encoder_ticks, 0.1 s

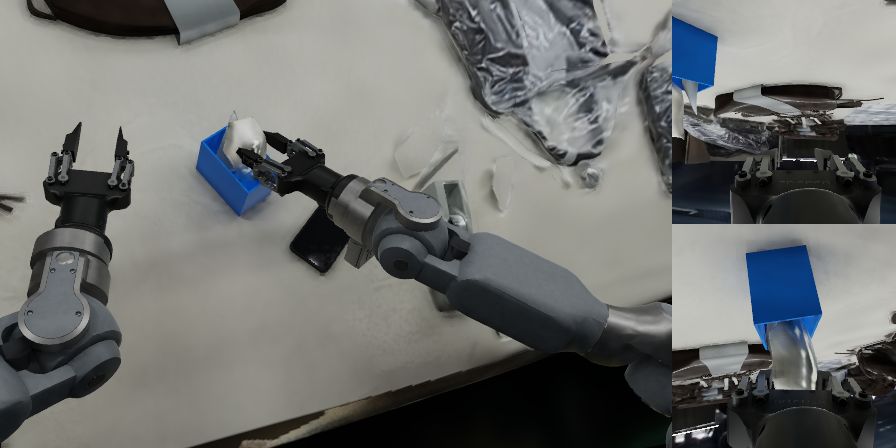R joints -24 55 -45 94 -113 9 -17, 596 34 135, 70 59 -40, -58 80 17, 49. L joints 19 -23 64 -114 111 21 49, 568 236 189, 96 -10 -26, 10 100 -2, 46. Camera 154 201 865, 37 -34 -87, -14 -94 31
1780,2671,1540,3117,768,2155,1850,49,2262,1782,2772,757,3317,2282,2605,46

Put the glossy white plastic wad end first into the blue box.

1773,2676,1535,3101,760,2142,1859,17,2262,1782,2772,757,3317,2282,2605,46
